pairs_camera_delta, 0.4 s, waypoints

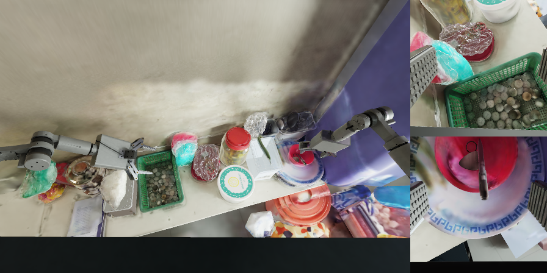R 473 76 871, 6 37 93, 97 21 -15, 78. L -196 93 723, 68 26 69, -6 95 -30, 79. Base. Head 0 54. Camera 943, 1 -58 -82

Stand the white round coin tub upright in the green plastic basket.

R: position x=-6 y=+88 z=+14 rotation rx=-5.4 ry=+2.4 rz=-22.7 grip=+2 | L: position x=+0 y=+0 z=+0 grip=+1 | base forward=+0 left=+0 turn_left=+0.0 | head pan=+0.0 tilt=-0.1
